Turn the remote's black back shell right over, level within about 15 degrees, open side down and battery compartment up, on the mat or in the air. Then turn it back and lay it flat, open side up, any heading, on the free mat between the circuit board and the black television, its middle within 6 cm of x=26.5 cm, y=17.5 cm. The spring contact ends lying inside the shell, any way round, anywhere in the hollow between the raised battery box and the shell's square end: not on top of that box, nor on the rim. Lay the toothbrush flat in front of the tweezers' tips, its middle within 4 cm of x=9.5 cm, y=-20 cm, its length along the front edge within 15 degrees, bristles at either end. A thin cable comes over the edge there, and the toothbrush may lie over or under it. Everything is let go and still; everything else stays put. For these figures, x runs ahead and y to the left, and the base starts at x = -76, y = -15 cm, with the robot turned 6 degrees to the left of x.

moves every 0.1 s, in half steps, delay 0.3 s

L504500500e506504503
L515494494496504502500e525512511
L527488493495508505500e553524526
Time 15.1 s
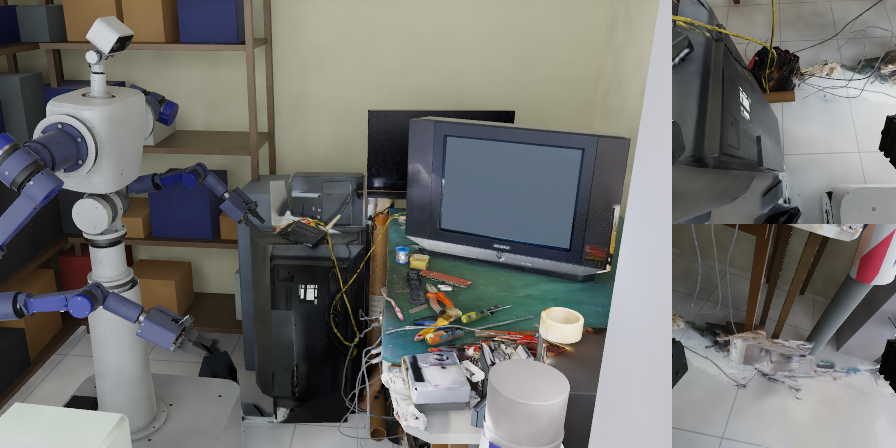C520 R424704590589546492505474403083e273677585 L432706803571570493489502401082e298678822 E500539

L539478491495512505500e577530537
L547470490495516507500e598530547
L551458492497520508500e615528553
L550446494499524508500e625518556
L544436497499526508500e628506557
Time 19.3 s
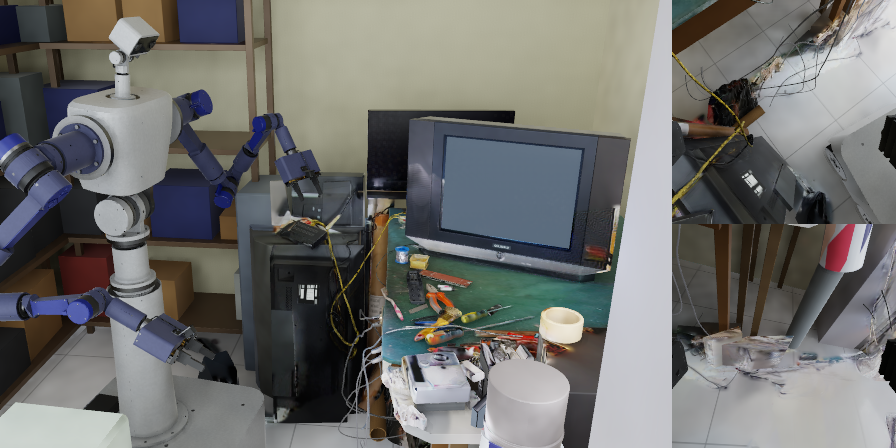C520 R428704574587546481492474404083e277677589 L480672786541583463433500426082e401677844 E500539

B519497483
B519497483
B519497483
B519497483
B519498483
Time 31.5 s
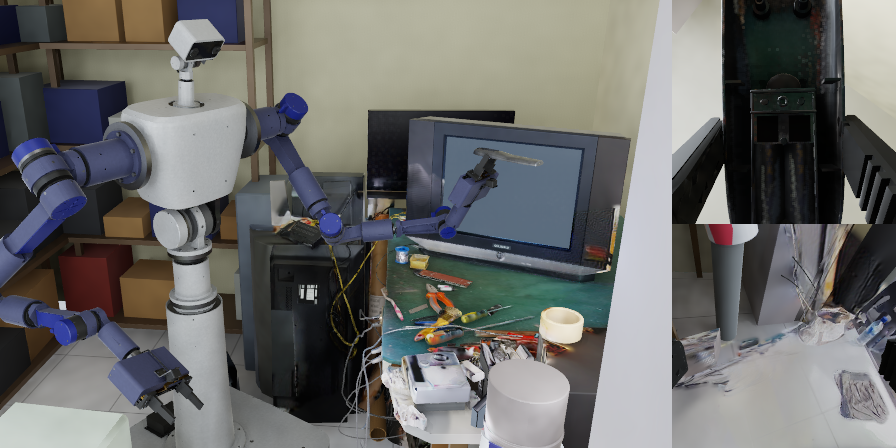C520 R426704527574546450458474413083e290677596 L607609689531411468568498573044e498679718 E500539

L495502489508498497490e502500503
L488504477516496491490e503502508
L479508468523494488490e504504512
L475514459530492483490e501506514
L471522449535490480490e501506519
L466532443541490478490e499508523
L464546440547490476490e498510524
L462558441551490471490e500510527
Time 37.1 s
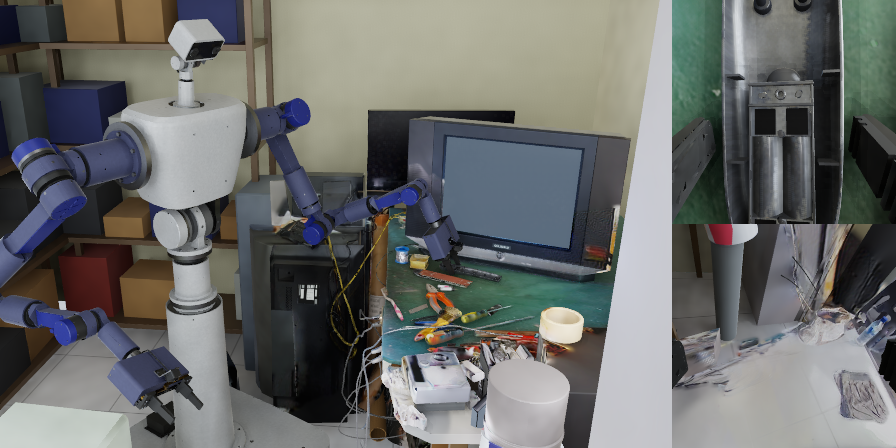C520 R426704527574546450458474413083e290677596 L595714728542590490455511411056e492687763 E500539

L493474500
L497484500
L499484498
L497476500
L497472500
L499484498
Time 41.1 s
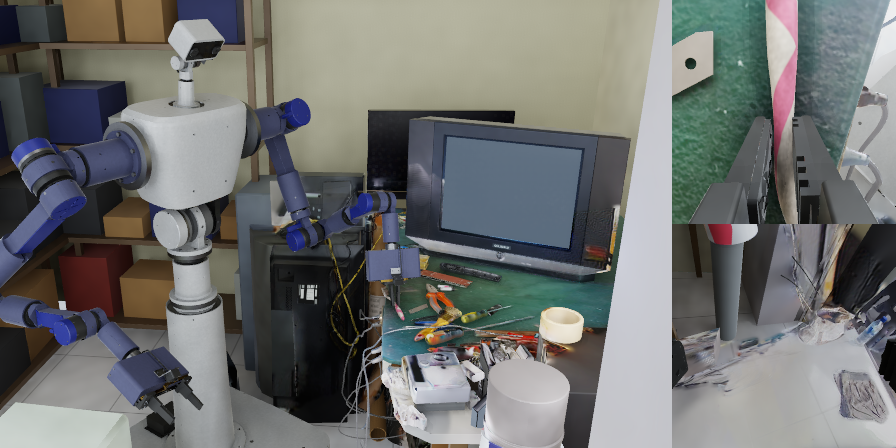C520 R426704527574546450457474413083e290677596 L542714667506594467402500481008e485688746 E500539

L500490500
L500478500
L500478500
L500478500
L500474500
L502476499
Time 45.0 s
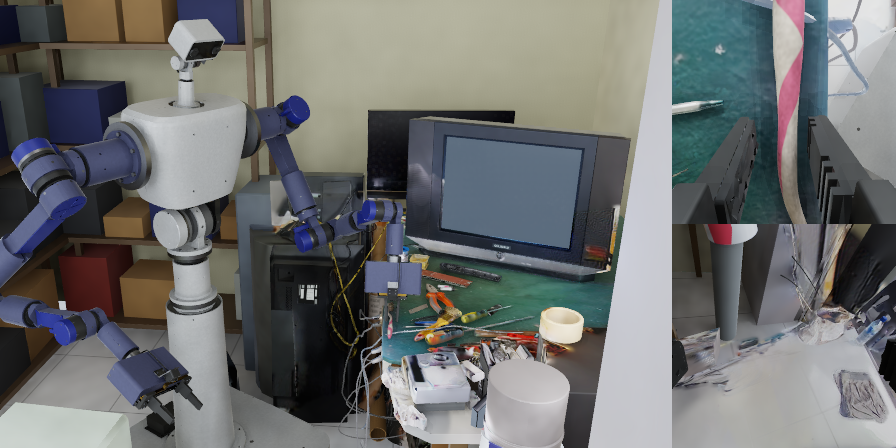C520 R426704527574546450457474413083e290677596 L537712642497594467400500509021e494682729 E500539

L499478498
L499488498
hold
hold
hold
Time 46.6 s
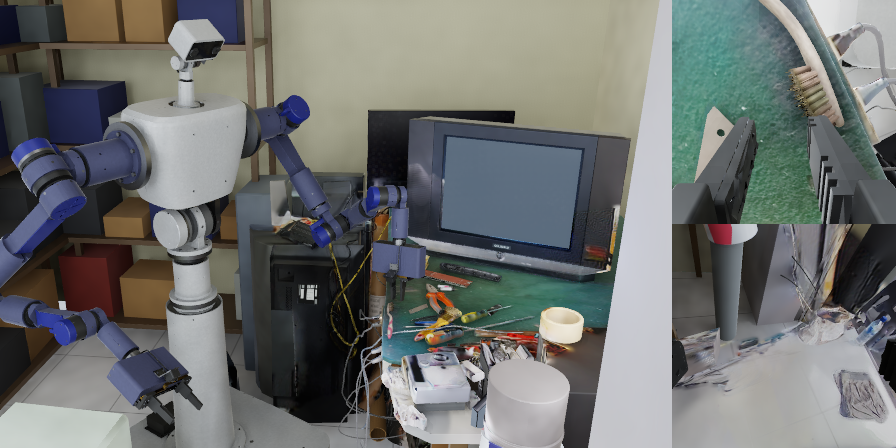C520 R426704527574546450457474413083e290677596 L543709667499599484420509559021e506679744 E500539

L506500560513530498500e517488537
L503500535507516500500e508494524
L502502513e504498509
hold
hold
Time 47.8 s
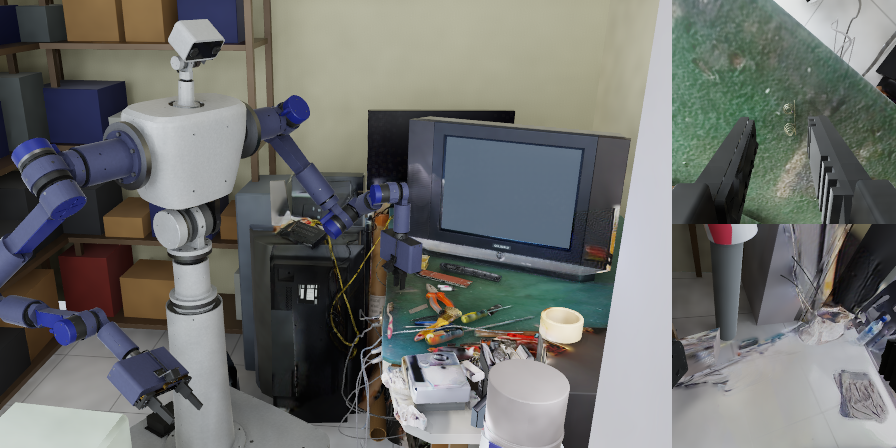C520 R426704527574546450457474413083e290677596 L546711688500600500448500585021e512676758 E500539

L501518502
L501514502
L500508500
L500506500
L500504500500500500484e506496508
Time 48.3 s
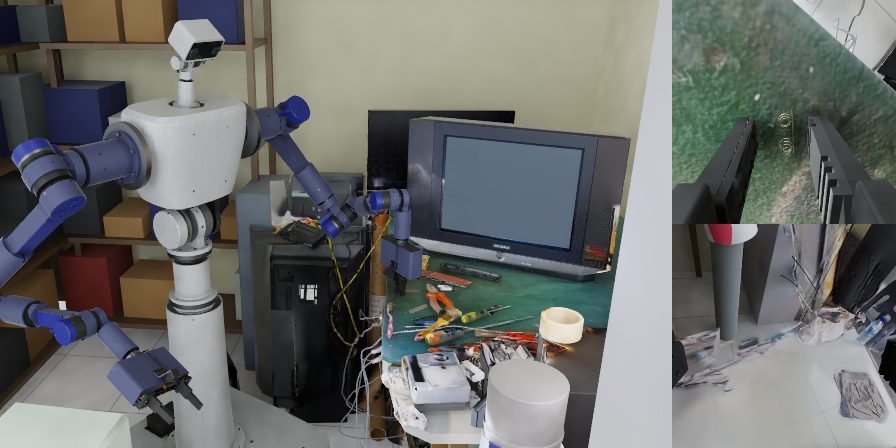C520 R426704527574546450457474413083e290677596 L547716689500600500448500585021e511676760 E500539

L500502500500500500484
L500500500500500500493
L500500500
hold
hold
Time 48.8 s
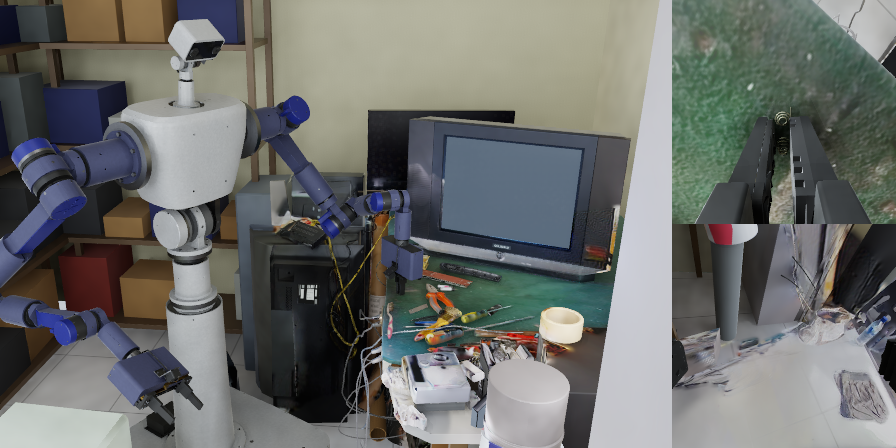C520 R426704527574546450458474413083e290677596 L548716690501600500447500585006e511676761 E500539

L500500500500500500505
L500488500
L500478500
L500476500
L500474500
L500472500
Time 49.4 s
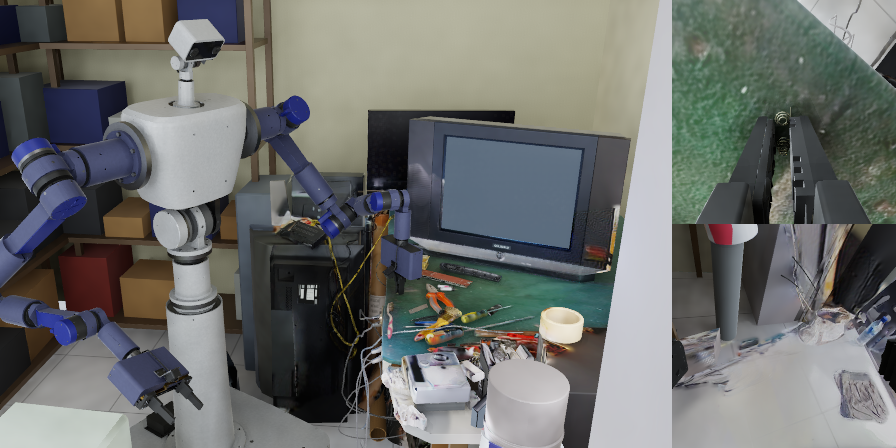C520 R426704527574546450458474413083e290677596 L547715690500600501448499585006e511676761 E500539

L502474499
L502484499e515490504
L500496500e510492507
hold
hold
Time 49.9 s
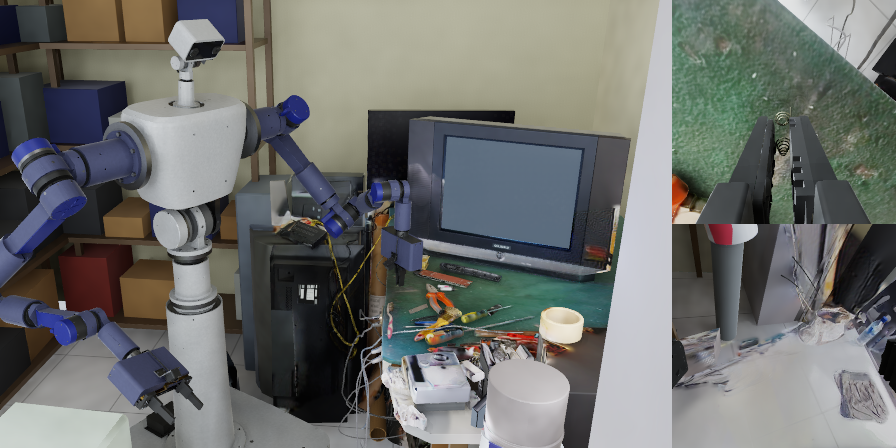C520 R426704527574546450458474413083e290677596 L547709690500600501447499585006e513675759 E500539

hold
L520498500499496498500e503498498
L575492508498484494500e513492493
L636484525495470489500e524486485
L678480545492462489500e530480481
L692482569493456490500e537474476
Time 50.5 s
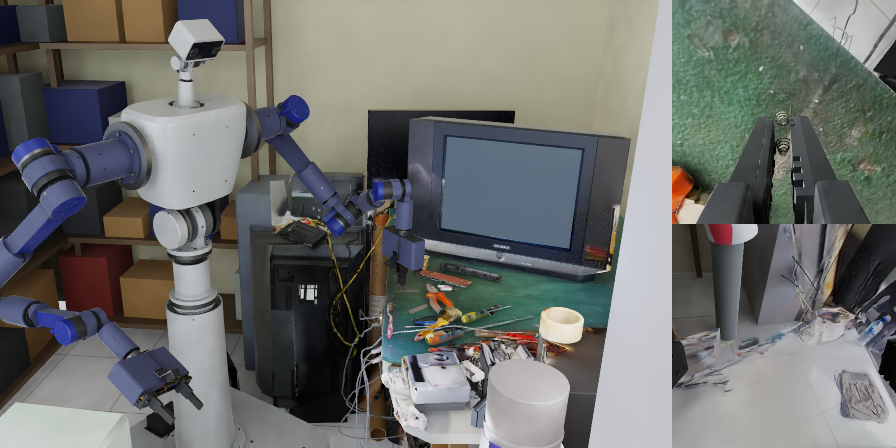C520 R426704527574546450458474413083e290677596 L551708690501600500445500583006e515673759 E500539

L681488584494456492500e539470475
L653500589495462496500e537470476
L617508584494470502500e531474478
L577512563495478504500e526478481
L542510534497488502500e515488489
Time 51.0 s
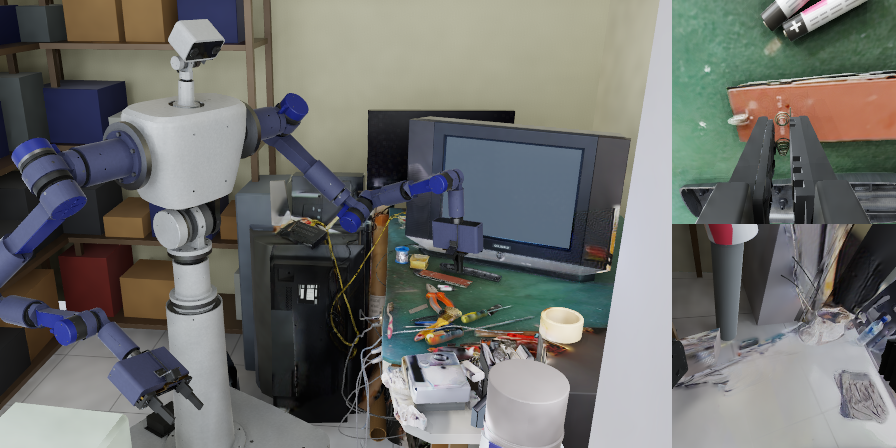C520 R426704527574546450458474413083e290677596 L597705708510599497419510558006e523668754 E500539

L515504511e506494495
hold
hold
hold
hold
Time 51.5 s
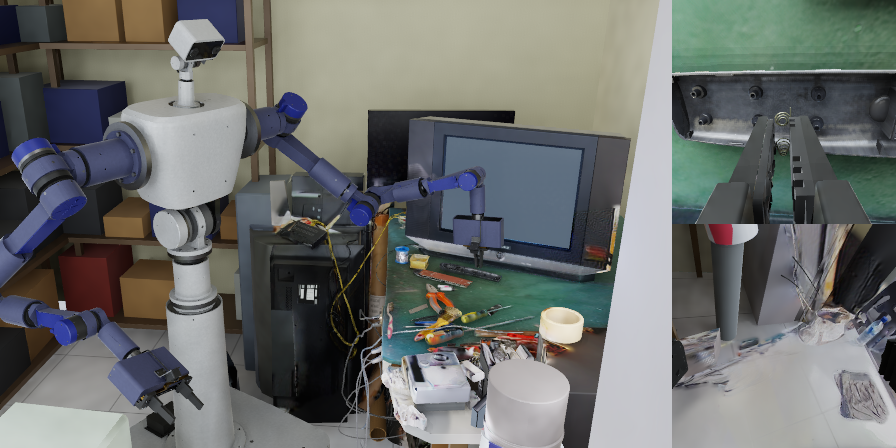C520 R426704527574546450458474413083e290677596 L611707719509600495412510546006e528664751 E500539

L502510499
L502520499
L499516498
L500514500
L500518500
L500516500
L500508500500500500514
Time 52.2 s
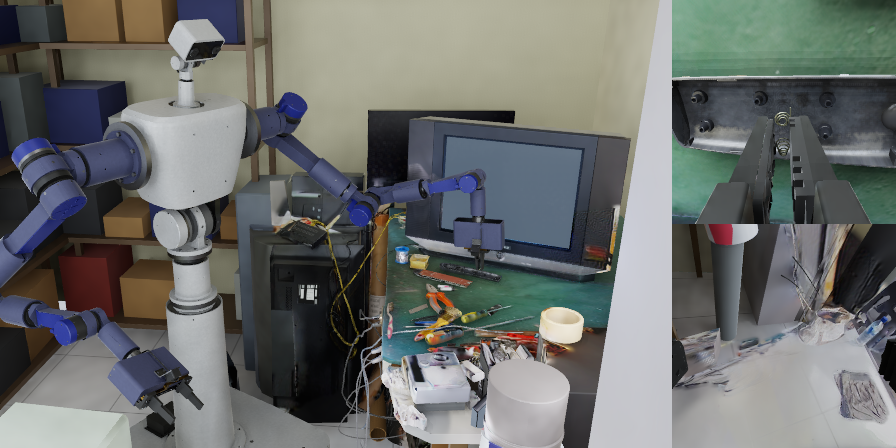C520 R426704527574546450458474413083e290677596 L612709719509599495412511546006e528664751 E500539

L500502500500500500508
hold
hold
hold
hold
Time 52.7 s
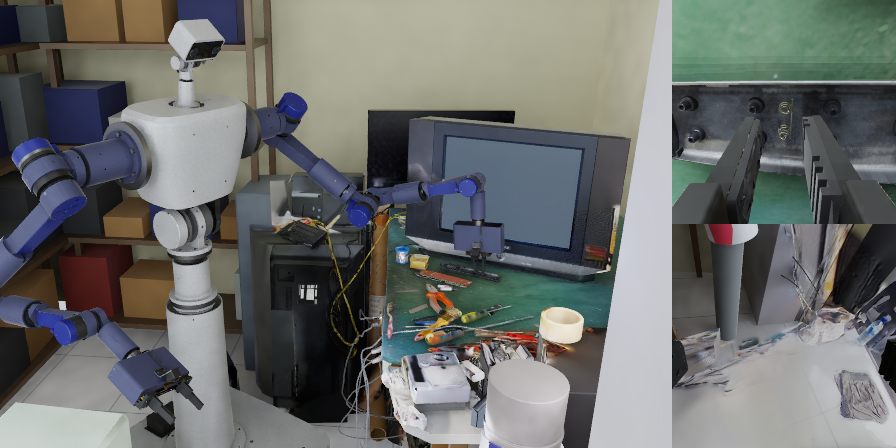C520 R426704527574546450458474413083e290677596 L612712719509599495412511546016e527665751 E500539

hold
L500492500
L500484500
L500478500500500500513
L500474500500500500513
L500482500500500500505
L500484500500500500513
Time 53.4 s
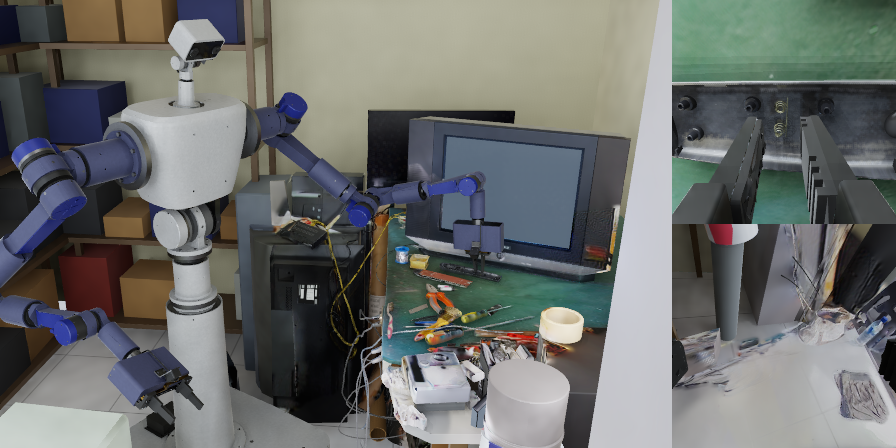C520 R426704527574546450458474413083e290677596 L611711719509599495412510546018e527664751 E500539

L500480500500500500513
L502484499500500500510
L502490499500498500505
L500494500
hold
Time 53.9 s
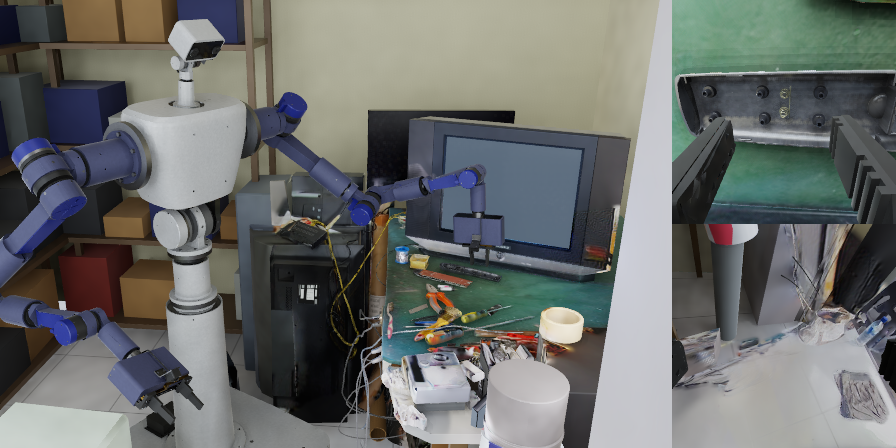C520 R426704527574546450458474413083e290677596 L611705719509599495412510547041e528663750 E500539

hold
hold
L494492499499500498500e497504502
L480468500498502494500e487514507
L461442504496502491500e478524514
L445430513493500487500e471530518
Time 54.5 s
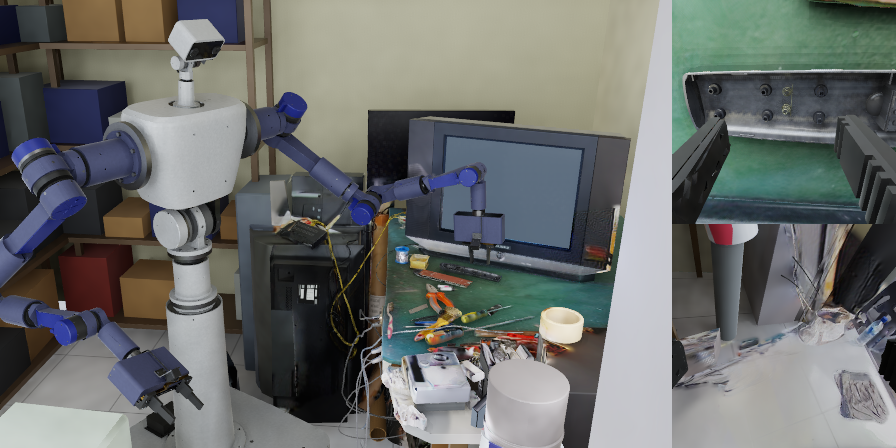C520 R426704527574546450458474413083e290677596 L611703718509599495412511546044e528663751 E500539

L438430520493500487500e467532519
L441442520495500489500e472526515
L460464516497500492500e481516511
L483488507e492506506
hold
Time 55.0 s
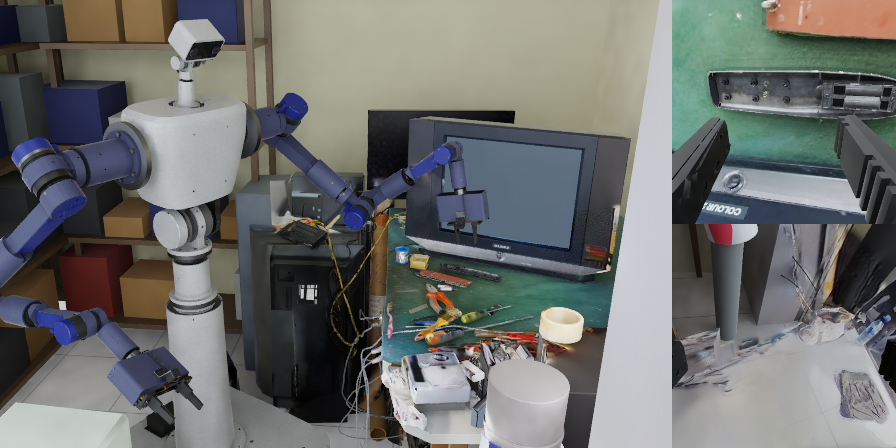C520 R426704527574546450458474413083e290677596 L600686721520598490414522546044e523669754 E500539

hold
hold
hold
hold
hold
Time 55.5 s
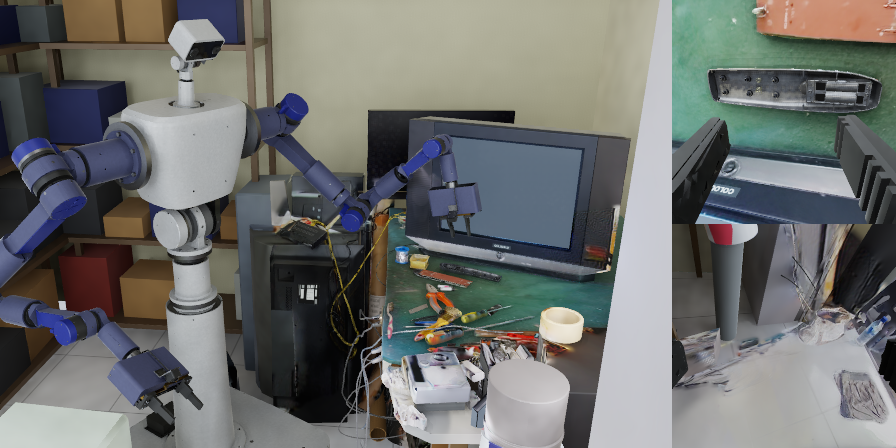C520 R426704527574546450458474413083e290677596 L596683722522597489414525545044e521670755 E500539

hold
hold
hold
hold
hold
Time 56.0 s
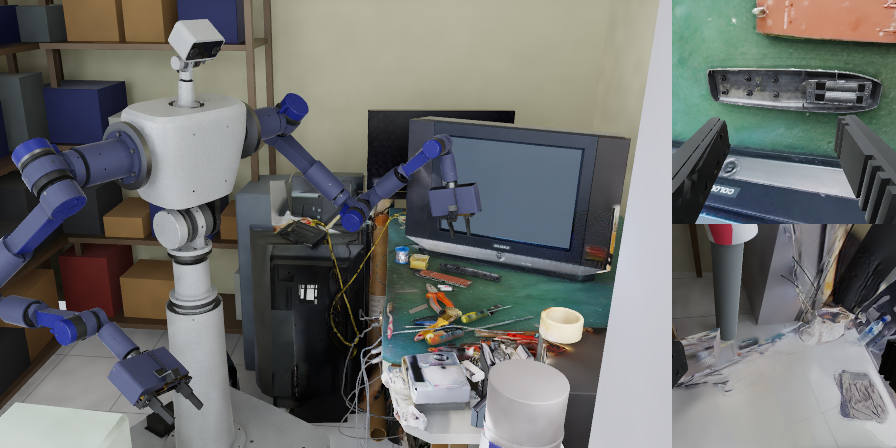C520 R426704527574546450458474413083e290677596 L596683722522597489414525545044e521670755 E500539

hold
hold
hold
hold
hold
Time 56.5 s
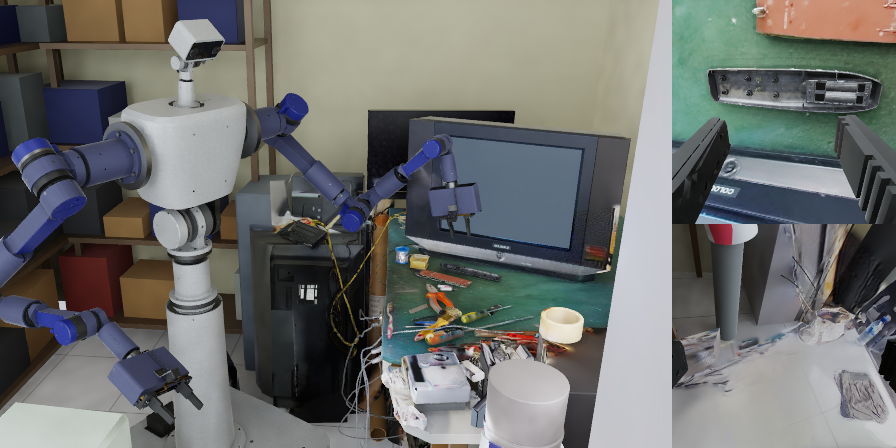C520 R426704527574546450458474413083e290677596 L596683722522597489414525545044e521670755 E500539

done
